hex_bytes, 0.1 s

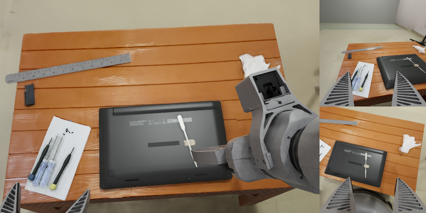R 138 505 123, -9 96 26, 95 1 30, 119. L -180 540 41, 10 53 84, 99 -5 -9, 119. Camera 675, 3 93 36, 100 -3 0

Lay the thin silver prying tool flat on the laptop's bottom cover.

7FD802809800800800000800800800800800800002
